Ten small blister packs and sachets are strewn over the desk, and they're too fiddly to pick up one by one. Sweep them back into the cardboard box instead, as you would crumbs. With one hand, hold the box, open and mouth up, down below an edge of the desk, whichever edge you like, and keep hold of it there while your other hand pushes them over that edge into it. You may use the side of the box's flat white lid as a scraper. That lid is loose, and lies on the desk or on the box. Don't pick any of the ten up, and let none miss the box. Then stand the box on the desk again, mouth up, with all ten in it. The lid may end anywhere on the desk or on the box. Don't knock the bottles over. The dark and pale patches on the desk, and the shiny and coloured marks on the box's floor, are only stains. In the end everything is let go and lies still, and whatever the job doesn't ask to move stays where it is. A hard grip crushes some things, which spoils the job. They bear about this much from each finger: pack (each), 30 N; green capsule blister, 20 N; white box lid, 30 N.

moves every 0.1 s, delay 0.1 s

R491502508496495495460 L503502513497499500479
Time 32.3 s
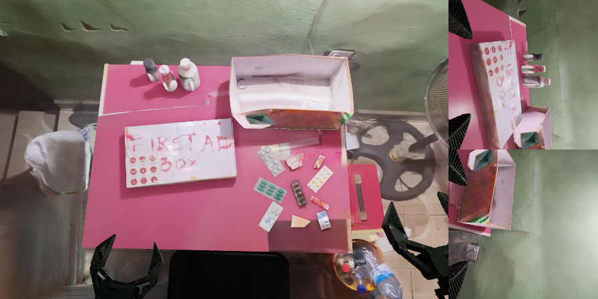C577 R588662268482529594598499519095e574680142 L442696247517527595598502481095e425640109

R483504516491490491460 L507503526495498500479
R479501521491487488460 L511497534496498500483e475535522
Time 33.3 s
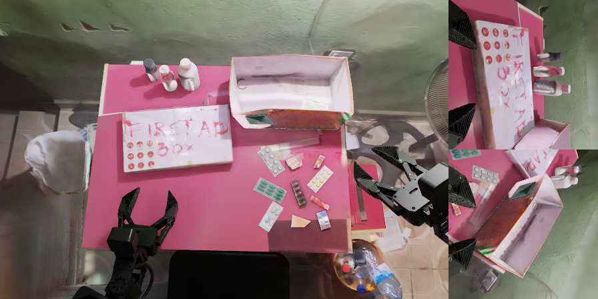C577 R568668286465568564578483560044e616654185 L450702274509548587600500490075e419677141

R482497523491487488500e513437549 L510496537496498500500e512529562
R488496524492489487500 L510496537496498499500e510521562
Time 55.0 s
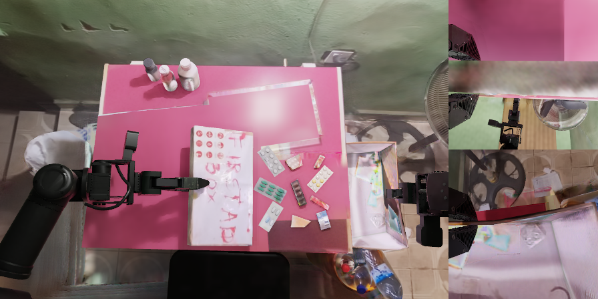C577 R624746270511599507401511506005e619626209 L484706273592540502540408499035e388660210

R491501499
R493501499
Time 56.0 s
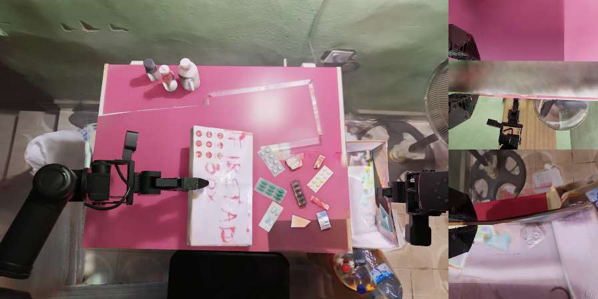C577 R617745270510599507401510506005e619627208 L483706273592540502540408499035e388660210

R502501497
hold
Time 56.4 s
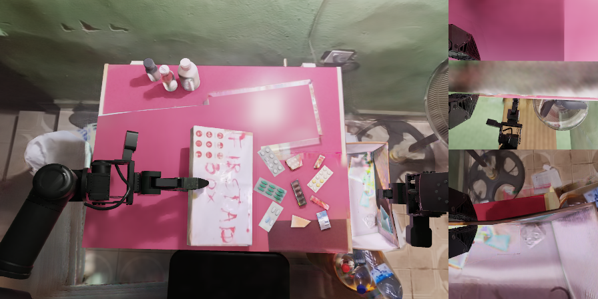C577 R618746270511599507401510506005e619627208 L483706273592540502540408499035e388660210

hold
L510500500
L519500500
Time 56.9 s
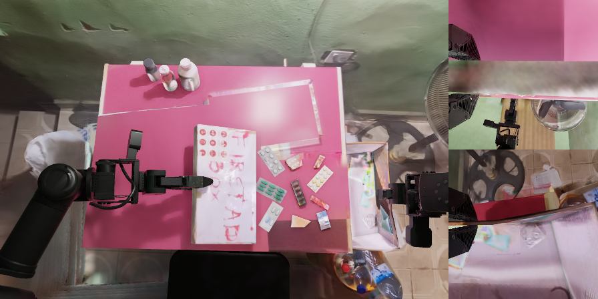C577 R618746269511599507401510506005e619627208 L487706274591541504541409499035e389661210

L533499496
L535499496
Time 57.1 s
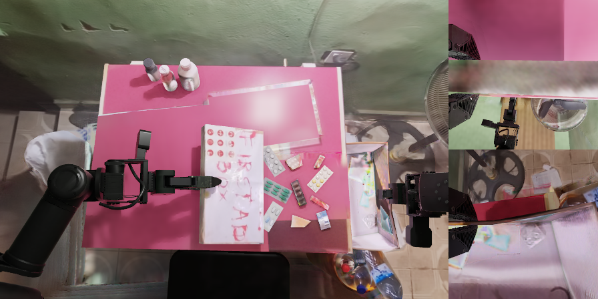C577 R618746269511599507401510506005e619627208 L493707274591541504541409499036e392663211

L536499496
L536499495
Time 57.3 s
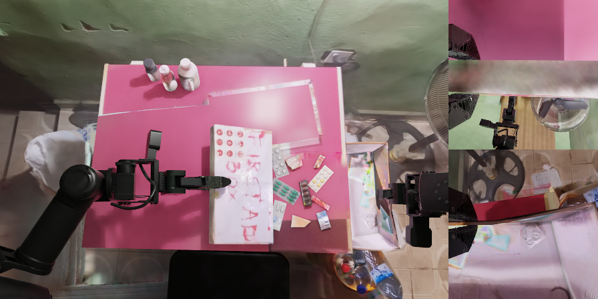C577 R618746269511599507401510506005e619627208 L499707274591541504541409499036e394665212

L536499495
L536499495
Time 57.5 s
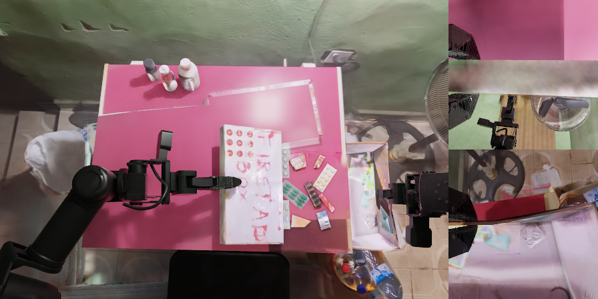C577 R618746269511599507401510506005e619627208 L506707273591541504541409499036e398667213

L535498496
L534499496
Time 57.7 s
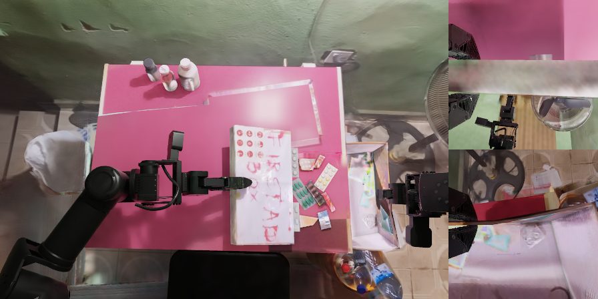C577 R618746269511599507401510506005e619627208 L513707273591541503541409499036e401669214

L532499496
L532499496
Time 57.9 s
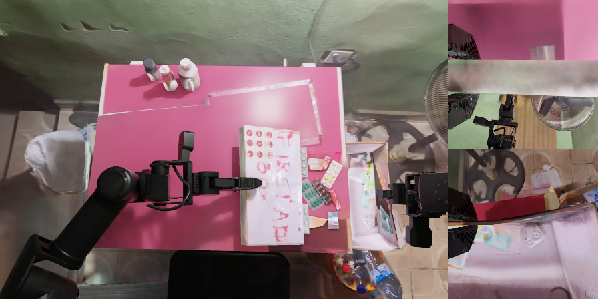C577 R618746269511599507401510506005e619627208 L519707273591541503541409499036e405671215

L531499497
L531499497
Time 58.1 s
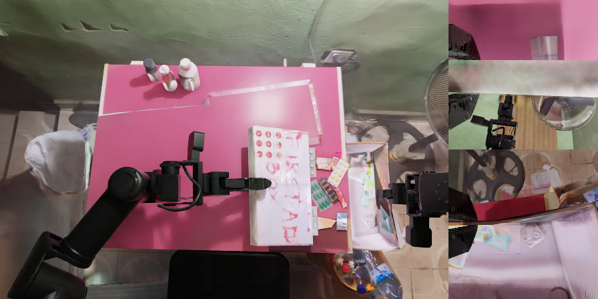C577 R618746269511599507401510506005e619627208 L525707272591541503541409499036e409673216

L531500497
L531500497
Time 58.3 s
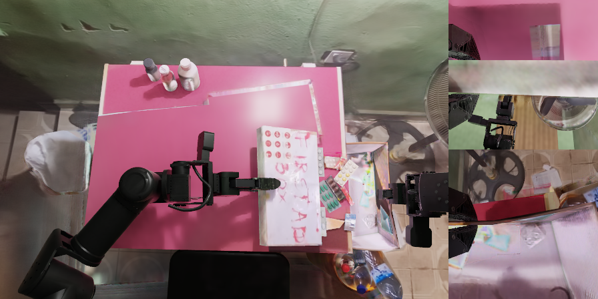C577 R618746269511599507401510506005e619627208 L531707272591541503541409499036e413674217

L531500497
L531499497e525507503
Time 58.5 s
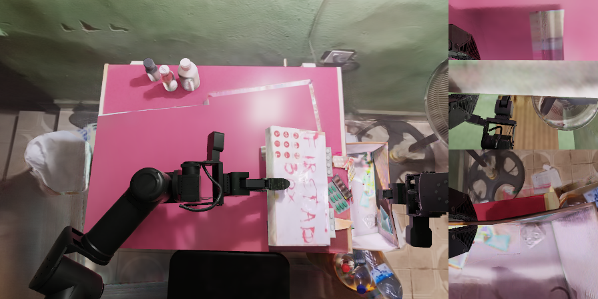C577 R618746269511599507401510506005e619627208 L537707272591541503541409499035e417675218

L531499497e525506503
L531499497
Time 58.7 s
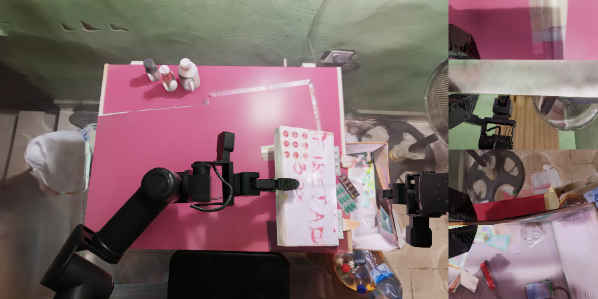C577 R618746269511599507401510506005e619627208 L543707272591541503541409498035e422676219

L530499498
L527499497
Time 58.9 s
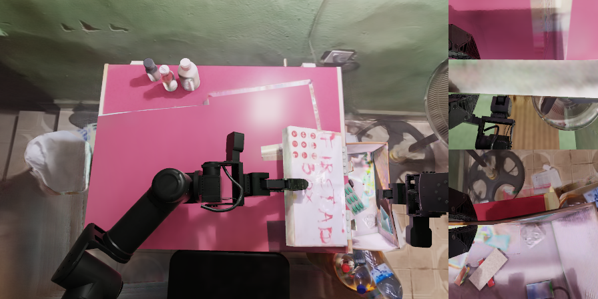C577 R618746269511599506401510506005e619627208 L549707272591541503541409499035e426677220

L517499497
L515498497
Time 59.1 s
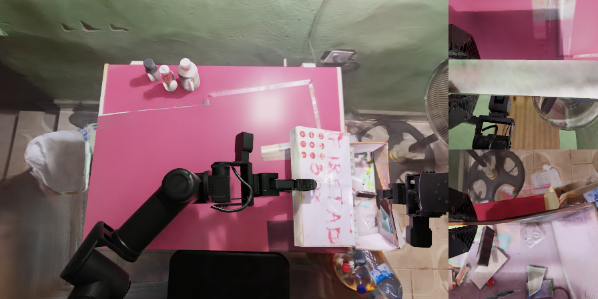C577 R618746269511599506401511506005e619627208 L553707271591541503541409499035e430677221

L515497498e505495508
L515497497e503494509
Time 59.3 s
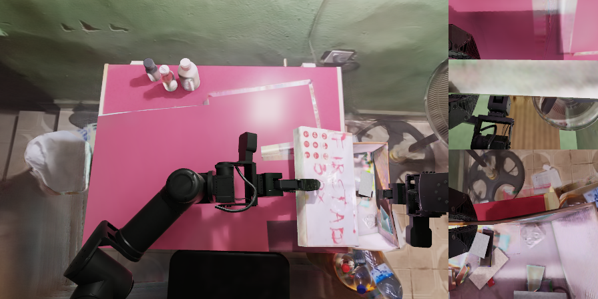C577 R618746269511599506401511506005e619627208 L556707272591541503541409499035e431677221

L511497497
L508489498
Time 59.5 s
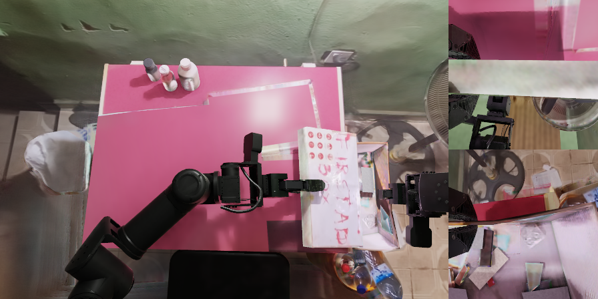C577 R618746269511599506401511506005e619627208 L558707271591541503541409499035e432676223

L506481498
L505482498
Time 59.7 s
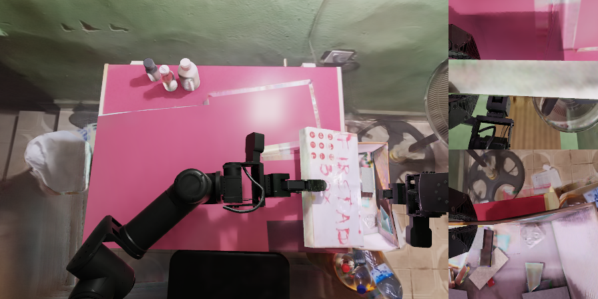C577 R618746269511599506401511506005e619627208 L559707271590543503543410499035e433676223

L505486499
L503491499e498497503
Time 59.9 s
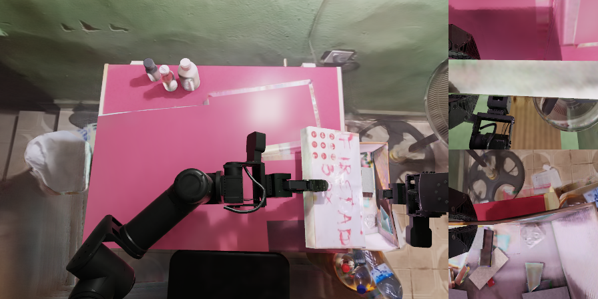C577 R618746269511599506401511506005e619627208 L559705271590543503543410499035e433676223

L503491499e497497503
L503492499
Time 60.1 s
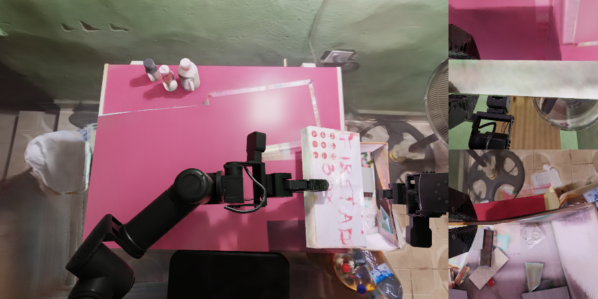C577 R618746269511599506401511506005e619627208 L559705271591542503542409499035e432675224

L503492498
L502494499
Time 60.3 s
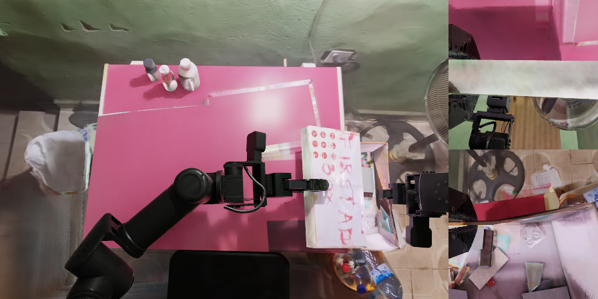C577 R618746269511599506401511506005e619627208 L559704271591542503542409499035e432675224

L502496499
L501498500
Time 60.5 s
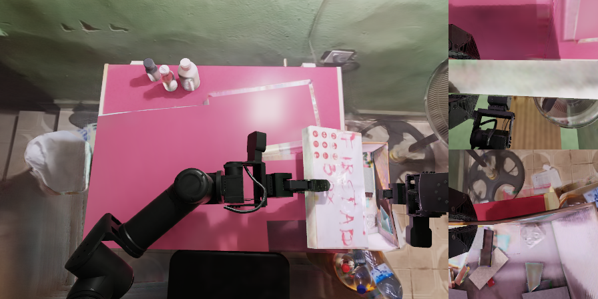C577 R618746269511599506401511506005e619627208 L560703271591541503541409499035e432675224

hold
hold
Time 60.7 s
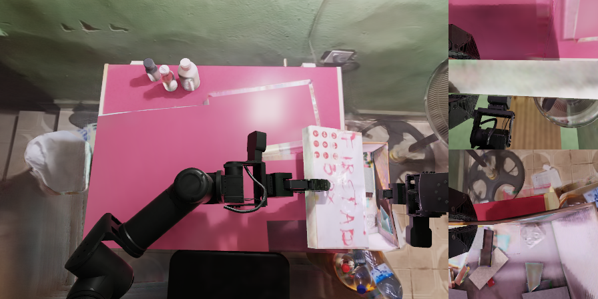C577 R618746269511599506401511506005e619627208 L560703271591541503541409499035e432675224

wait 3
R514501501 L486497500
R528501501 L472494501501500500500
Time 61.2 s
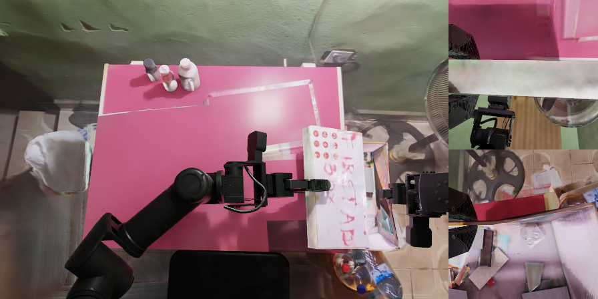C577 R618746270510599507401510506005e619627208 L559702270591540502540409499035e431675224

R535499500 L465496503
R531496501 L466497502
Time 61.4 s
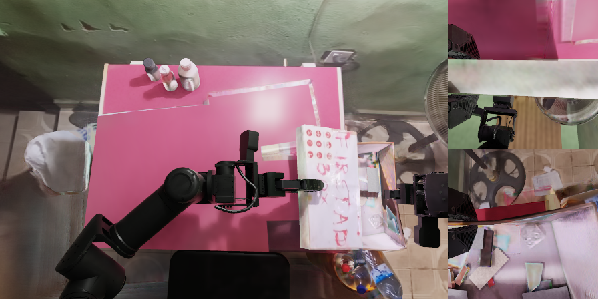C577 R624746269510599507401510505005e619627208 L553701271592540502540408498035e427674223

R522487501 L469499501
R515479501 L471501503
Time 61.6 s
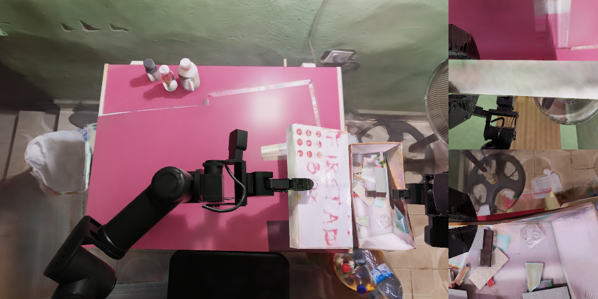C577 R630745269511599506401510506005e619627208 L547700271591540503540409498035e422674222

R507471503 L473501502
R503466504 L473501502
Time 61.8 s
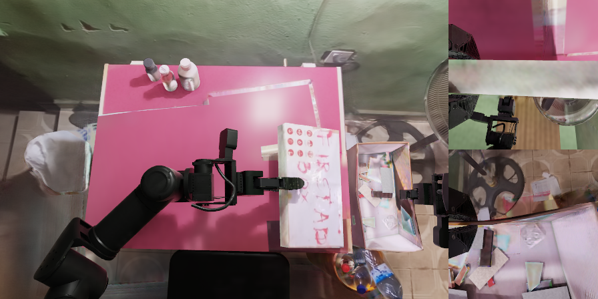C577 R632741269511599506401511506005e620625207 L542700272591540503540409498035e418673222

R500463505 L472501502
R500463505 L472501503
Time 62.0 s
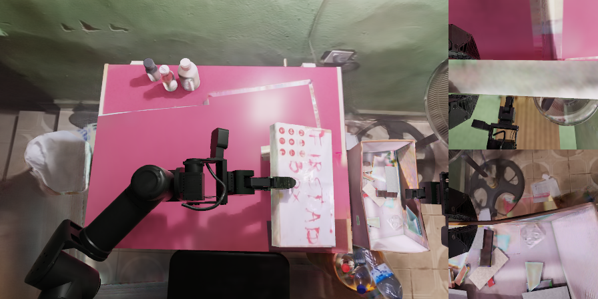C577 R633734269511599506401511506005e621622205 L536700272591540502540409498035e414672221

R500463504 L472502503
R500463504 L473502502
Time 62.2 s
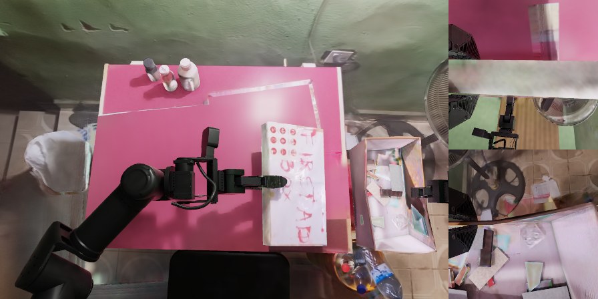C577 R633727269511599506401511506005e622620204 L531700273591540503540409498035e411671220

R500464504 L473502502
R500464505 L473501502500499501500
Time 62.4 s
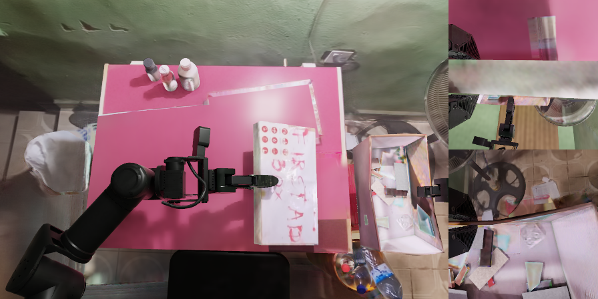C577 R633720269511599506401511506005e623617202 L526701273591540503540409498035e407670219

R500463504 L472501502
R500463504 L473501501
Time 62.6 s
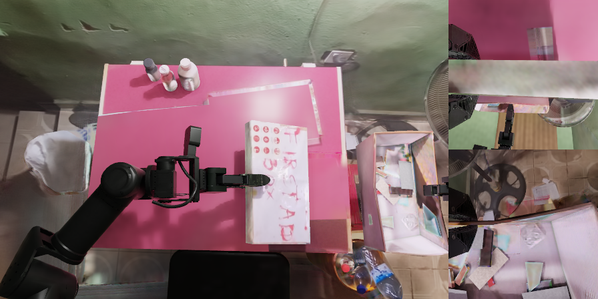C577 R633713269511599505401511506005e623615201 L521701274591541503541409498035e404668218

R500464504 L472502502e488497492
R500465504 L472502503e489497492
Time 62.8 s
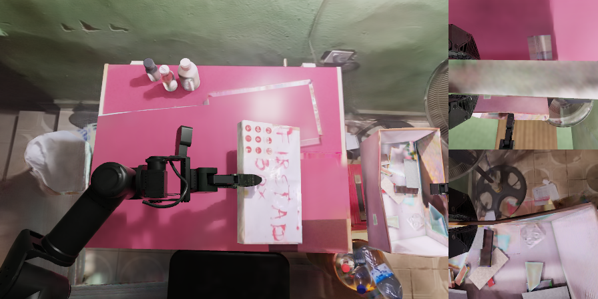C577 R632706269511599506401511506005e623613201 L516701274591541503541409498035e401667217

R494471504 L472502504
R487478505 L471502503
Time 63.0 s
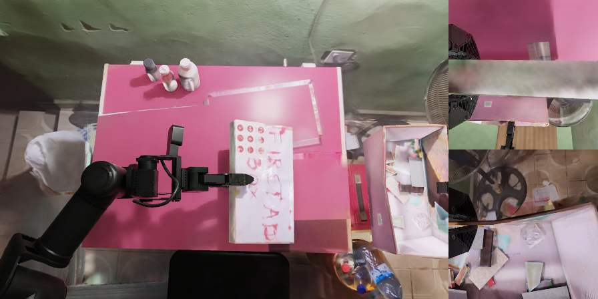C577 R632700270511599506401511506005e623612201 L510701274591541503541409498035e399666216

R477488504 L472502502
R471495503 L472503503
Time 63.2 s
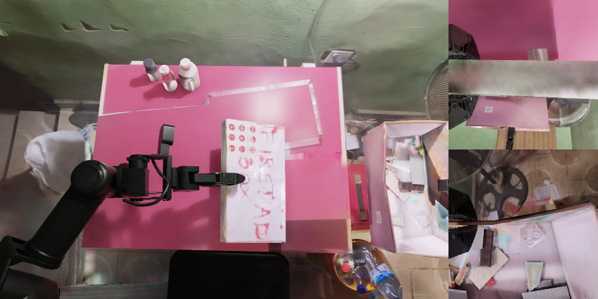C577 R629696271511599506401511507005e623611201 L505701275591541503541409498035e396665215

R467500503 L478505503
R467501503 L483508502500498501500
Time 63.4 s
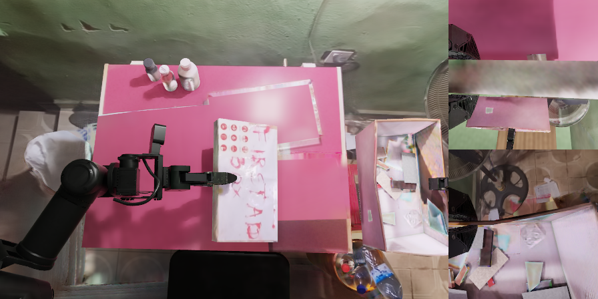C577 R623695271511599507401510507005e623611201 L500701275591540503541409498035e394663214

R466501502 L489509501
R465501502 L491511500
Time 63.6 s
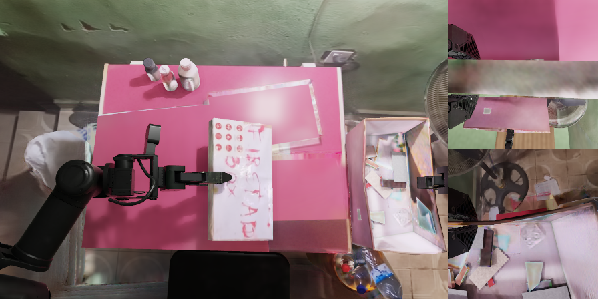C577 R616695272511599507401510507005e623611202 L498702276591541504541409498035e393663213

R465501502 L493511500
R465501502 L494511500
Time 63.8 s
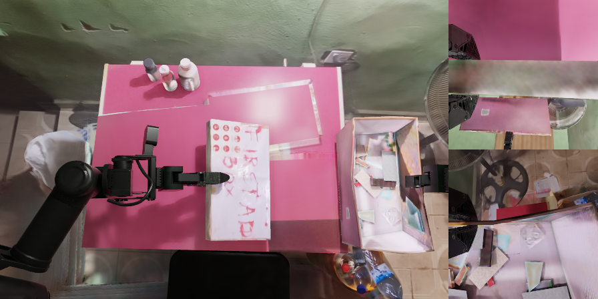C577 R609696273511599507401511507005e623611203 L496704276591541504541409498035e393663213

R465501502 L496507500
R465501502 L499503500
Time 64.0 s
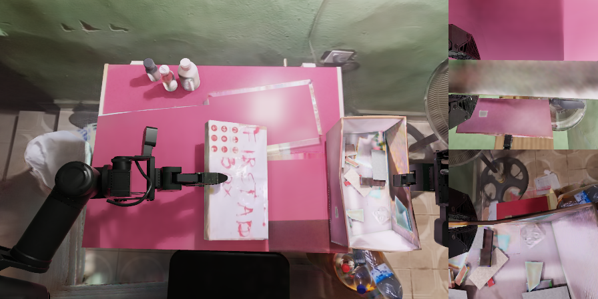C577 R602696274511599507401511507005e622611204 L495706276591541504541409499035e393663213

R464501502
R464501502
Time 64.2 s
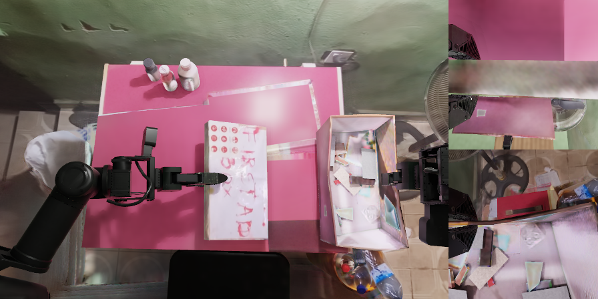C577 R595696275511599507401511507005e621611206 L495706276591541504541409499035e393663213

R464502501
R466502501e493507513
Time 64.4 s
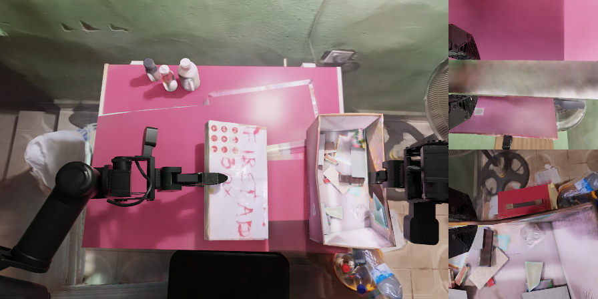C577 R588696275511599507401510507005e620611208 L495706276591541504541409499035e393663213

R479502500e495507508
R481504500
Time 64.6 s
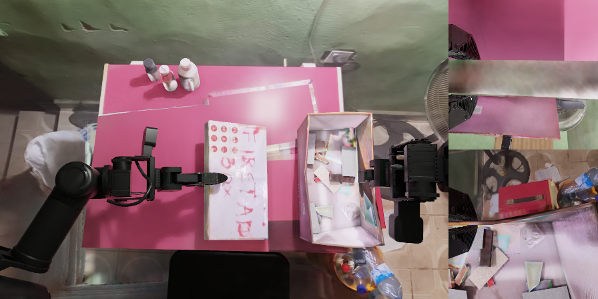C577 R582696276511599507401511506005e619612210 L495706276591541504541409499035e393663213

R481504500
R480503500
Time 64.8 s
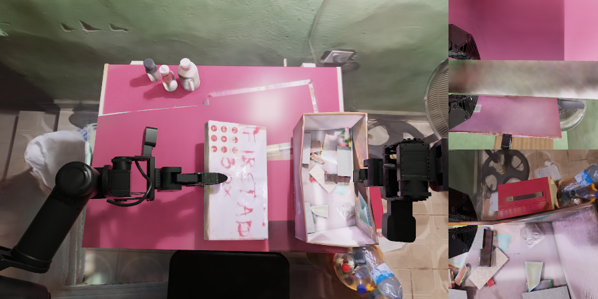C577 R579697276511599507401511507005e618613212 L495706276591541504541409499035e393663213

R486506500
R490508500
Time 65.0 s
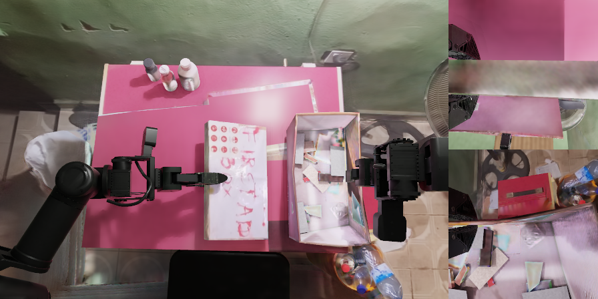C577 R576697276511599507401511506005e617613213 L495706276591541504541409499035e393663213

R492508499
R495505499
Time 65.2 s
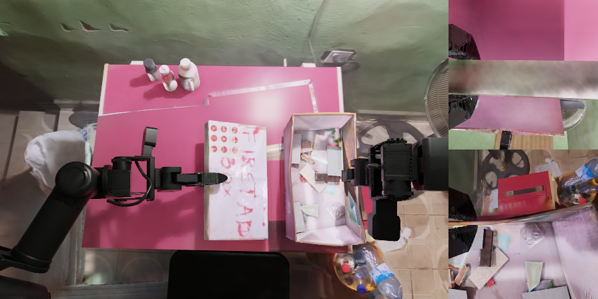C577 R574699277511599507401511506005e617613214 L495706276591541504541409499035e393663213

R497505500
R498506500
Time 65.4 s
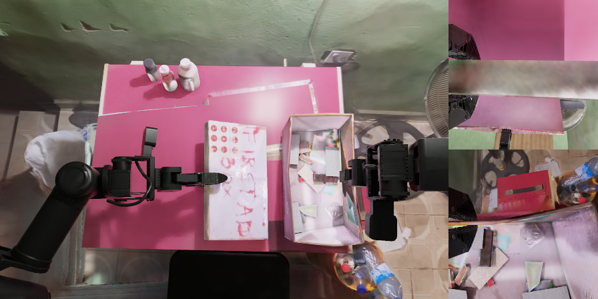C577 R574699277511599507401511506005e616614215 L495706276591541504541409499035e393663213

R498508499
R498508499
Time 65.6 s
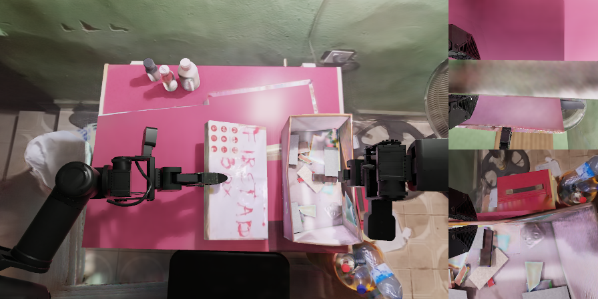C577 R573701277511599507401511506005e616614215 L495706276591541504541409499035e393663213

R498507499
R498505500
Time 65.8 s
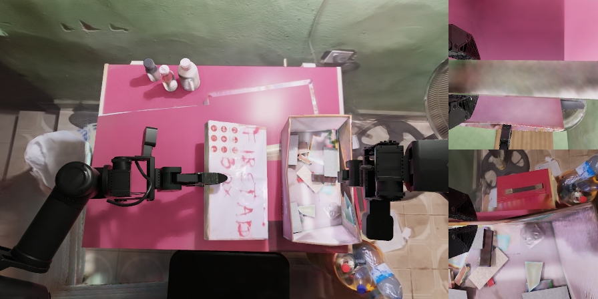C577 R573702277511599507401511506005e616614215 L495706276591541504541409499035e393663213

R499503500
hold
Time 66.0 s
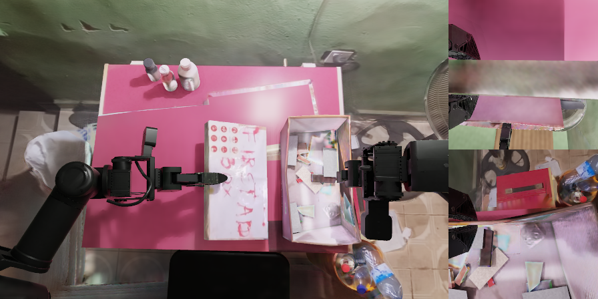C577 R573702277511599507401511506005e616615215 L495706276591541504541409499035e393663213

hold
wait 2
R499501500500500500539 L498504500500500504540
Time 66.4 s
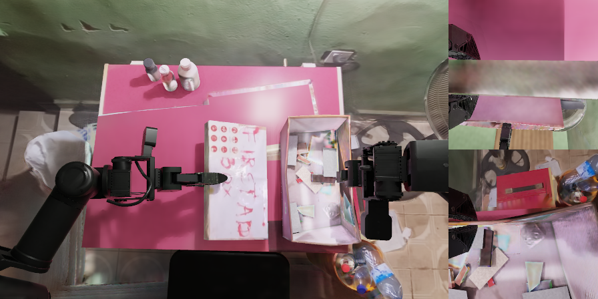C577 R573702277511599507401511506005e616615215 L495706276591541504541409499035e393663213

R499501499500500500539 L496508500500500509540
R500501499500500500533 L496507500500500510540
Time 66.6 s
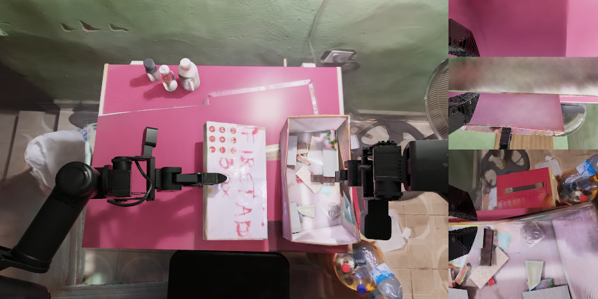C577 R573703277511599507401510506019e616615215 L494709276589546504546411499053e393663213

R500500499500500500515 L496506500500501510523
R500489499500500500505 L487504499500501507512
